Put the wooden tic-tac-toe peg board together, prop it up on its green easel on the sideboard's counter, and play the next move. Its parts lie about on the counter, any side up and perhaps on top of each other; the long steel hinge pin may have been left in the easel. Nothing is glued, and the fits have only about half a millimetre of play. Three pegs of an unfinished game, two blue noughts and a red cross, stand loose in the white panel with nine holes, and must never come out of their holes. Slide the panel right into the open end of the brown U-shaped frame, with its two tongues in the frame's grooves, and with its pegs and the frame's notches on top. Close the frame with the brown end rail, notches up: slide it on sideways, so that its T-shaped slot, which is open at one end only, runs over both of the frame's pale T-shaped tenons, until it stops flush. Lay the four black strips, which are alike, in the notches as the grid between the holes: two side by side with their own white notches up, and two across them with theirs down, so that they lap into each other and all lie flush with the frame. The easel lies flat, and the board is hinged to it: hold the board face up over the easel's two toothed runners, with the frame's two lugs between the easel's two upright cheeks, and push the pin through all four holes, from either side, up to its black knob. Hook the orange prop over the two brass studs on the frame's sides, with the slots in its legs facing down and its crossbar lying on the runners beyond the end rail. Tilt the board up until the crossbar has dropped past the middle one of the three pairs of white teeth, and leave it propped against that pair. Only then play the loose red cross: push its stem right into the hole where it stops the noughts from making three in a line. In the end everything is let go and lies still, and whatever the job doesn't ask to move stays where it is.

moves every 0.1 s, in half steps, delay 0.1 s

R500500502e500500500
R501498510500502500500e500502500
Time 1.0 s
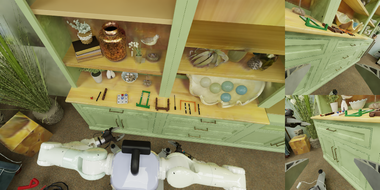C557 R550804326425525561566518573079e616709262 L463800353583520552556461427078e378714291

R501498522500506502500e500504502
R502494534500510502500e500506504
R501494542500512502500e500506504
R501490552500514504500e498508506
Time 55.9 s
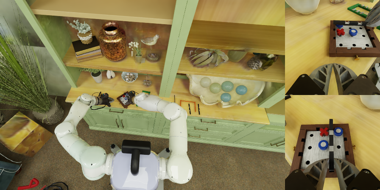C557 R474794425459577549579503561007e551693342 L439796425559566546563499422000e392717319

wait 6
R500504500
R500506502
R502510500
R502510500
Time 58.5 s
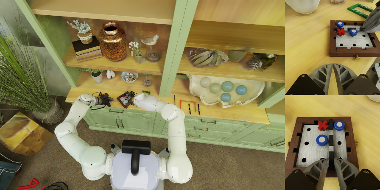C557 R475798425462580547579501562007e548696342 L439796425559566546563499422000e392717319

R502500500500500500506
hold
hold
hold
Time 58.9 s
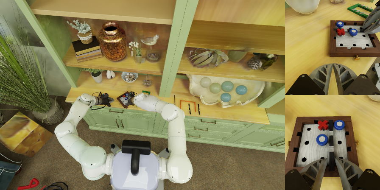C557 R475798425462580547579501562013e548695342 L439796425559566546563499422000e392717319

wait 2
R504488498
R506476494
R505464490
R503460488
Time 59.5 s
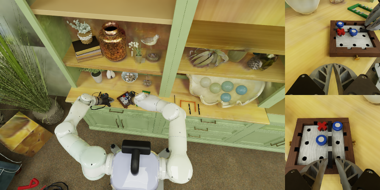C557 R476794424462580547579501562013e550693342 L439796425559566546563499422000e392717319

R502474492
R500490496
R498500496
hold
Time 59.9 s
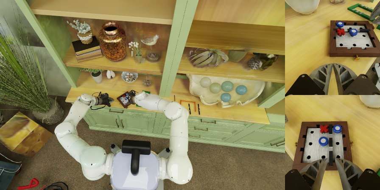C557 R477791423462580547579501562013e553690341 L439796425559566546563499422000e392717319

hold
R522500497498504500507
R546500495498508500507
R578500495498512500505
R594502490498512500500
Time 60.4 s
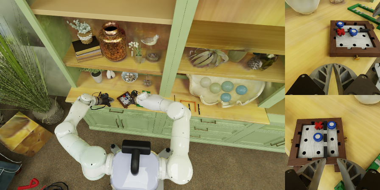C557 R485791422464580547581502558019e558688340 L439796425559566546563499422000e392717319

R586502493498512498500
R568502492498510498500
R556500493500508500500
R560502494500508500500
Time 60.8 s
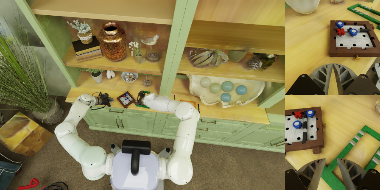C557 R500791421468581549586502552020e568685338 L439796425559566546563499422000e392717319

R566502494498508498500
R574500494498510498500
R566500494498510498500
R554502495500508500500
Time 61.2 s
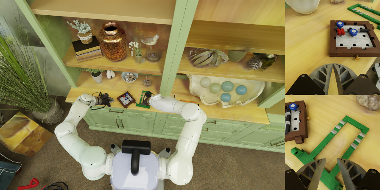C557 R514791420472582550589502546020e575683334 L439796425559566546563499422000e392717319

R560502494500508500500
R578502491498510498500
R568500494498510498500
R554502495498508500500
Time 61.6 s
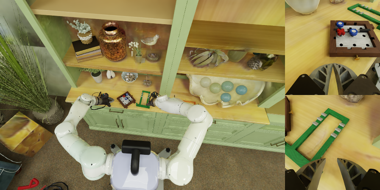C557 R527791419476582551592502540020e582682331 L439796425559566546563499422000e392717319

R558502493498508500500
R572502492498510498500
R570502494498510498500
R562502494498508500500
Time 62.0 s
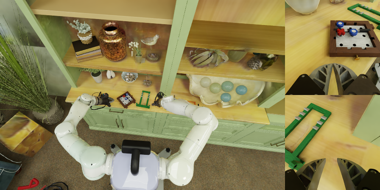C557 R539792418480583552594502533020e587681327 L439796425559566546563499422000e392717319

R560502492498508500500
R562502492500508498500
R566502492500508498500
R572502492498510500500
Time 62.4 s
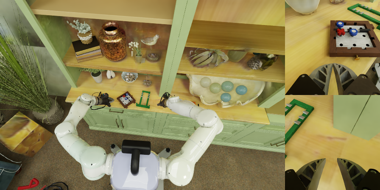C557 R552792416483584552596502528020e592681323 L439796425559566546563499422000e392717319

R566502494498510500500
R556500497498508498500
R562500496498508498500
R578500495500512498500
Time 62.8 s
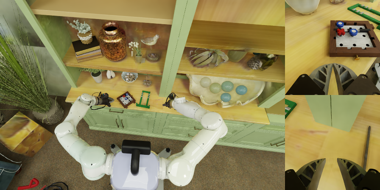C557 R564792415486585552597502522020e597681319 L439796425559566546563499422000e392717319

R574500496500512498500
R558500495498508498500
R560500496498508500500
R574500496500510500500
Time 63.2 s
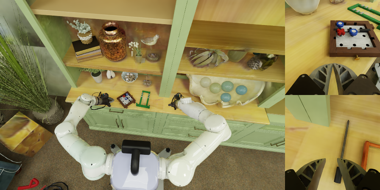C557 R577792414490585552599502515020e600681315 L439796425559566546563499422000e392717319

R574502496500510498500
R566502494498510498500
R562500494498508498500
R564500496498510498500
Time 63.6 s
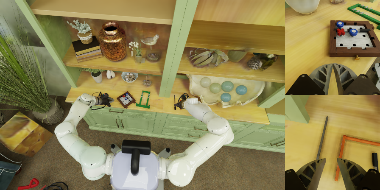C557 R590792413494586551600502509020e603682312 L439796425559566546563499422000e392717319

R582500495498512498500
R596500492498514498500
R592502491498514498500
R572502494500510498500
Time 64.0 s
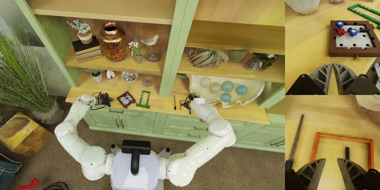C557 R606792412499586550600501500020e604683310 L439796425559566546563499422000e392717319

R538504496
R516504495
hold
hold
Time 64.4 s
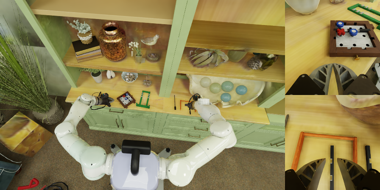C557 R611793411501586550600500498020e605684310 L439796425559566546563499422000e392717319

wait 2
R500512504
R500524506
R498530508
R498516506
R498514506
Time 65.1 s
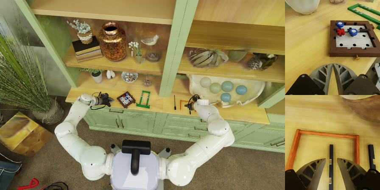C557 R611797411501587550600500498020e604686312 L439796425559566546563499422000e392717319

R500518508
R498520506
R498518508
R498516508
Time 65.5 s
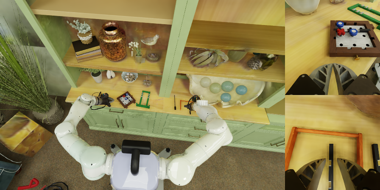C557 R612801413501586550600500498020e603688313 L439796425559566546563499422000e392717319

R500510506
R500502504
R498498504
R498500502500500500481
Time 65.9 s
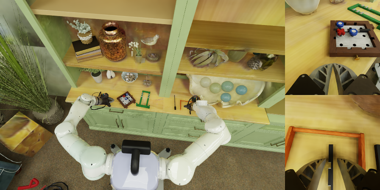C557 R612802413501586550600500498020e602689315 L439796425559566546563499422000e392717319

R498500502500500500481
R498498502500500500492
R498498502500500500494
R498500500500500500494
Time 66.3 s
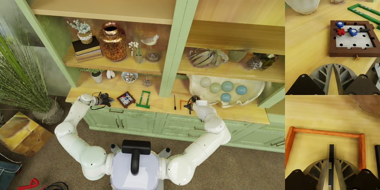C557 R612802413501586550600500498007e602689314 L439796425559566546563499422000e392717319

R500500500500500500494
R500488500
R500476500
R502472500
R502474498
R502474498
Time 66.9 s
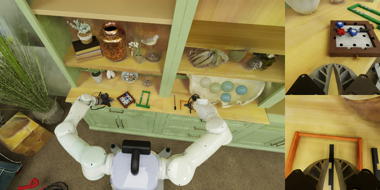C557 R611797414501586550600500498007e603687313 L439796425559566546563499422000e392717319

R502476498
R502488498
R502498496
R502502496
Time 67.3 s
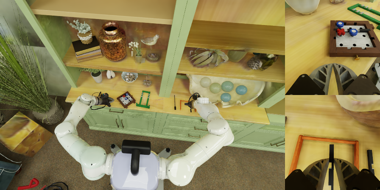C557 R611794414501586551600500498007e603685312 L439796425559566546563499422000e392716319

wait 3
R482500499498500506494 L516498497504506506522
R460498502499500514494 L530496492509512510522
R430496506501500524494 L549492487517520515516
R414496507502500530494 L557490483521526519500
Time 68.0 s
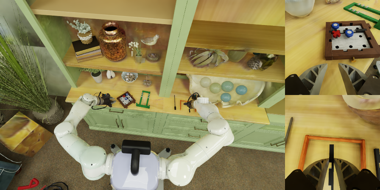C557 R604793414493586550600509498007e603685312 L444796424558567547556509418021e391716318

R418498505500498528494 L559490480519526517500
R428498504499498524494 L549490485517520513500
R444498505501500518494 L537492488515516511500
R454498505501500514494 L531494490511514509500
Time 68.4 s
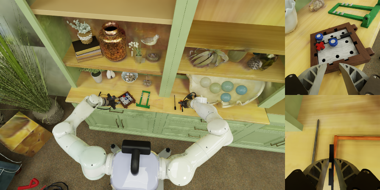C557 R590793415478584550596526498007e603687312 L454794421558567546541524412021e390714318

R442498503501500518494 L537494490513516511500
R428496506501500524494 L549492487519520515500
R432496506501498522494 L549492485517520513500
R444498505499498518494 L539492488513516509500
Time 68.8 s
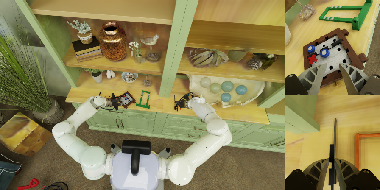C557 R578792415466579551592540498007e603688313 L462793418558568546527537411021e390713318

R450498505501500518494 L536494492513516511500
R450498505501500518494 L541494490513518511500
R440498506501500520494 L549492487515520513500
R430496506499500522494 L551490487517520513500
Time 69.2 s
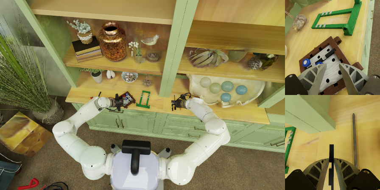C557 R567792416456574551586552498007e602690315 L469792417557568546513547413021e391712319

R438496506501498520494 L547490487515518511500
R452496505501498516494 L535494490511514509500
R450498507501500518494 L541494490513516511500
R438496508501500522494 L549492487517520513500
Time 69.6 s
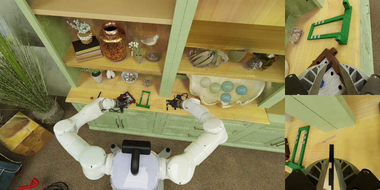C557 R556791417446567551578563499007e601694317 L476790415556569546499556417021e392712321

R422496507500500526494 L551490485517520513500
R414494507500500528494 L543492487513516511500
R426496506501500524494 L541492488513516509500
R444500505501500520494 L539494490513516509500
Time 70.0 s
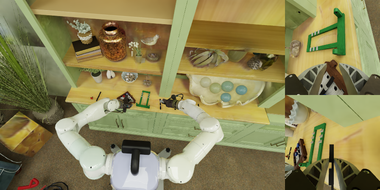C557 R540790418435556551565576499007e598698320 L485789412556569546484564425021e394711323

R472500504501500510494 L545494487515518513500
R490500503 L553490485517522515500
R498498504 L549490485515520511500
R498496504 L537494488511514509500
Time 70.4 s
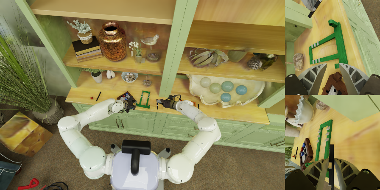C557 R537790418432554550562579499007e597700321 L493787410556569546469569435021e397711326

R498498504 L539496488513516511500
L551492485517522513500
L549492483515520513500
L545494485513518513500
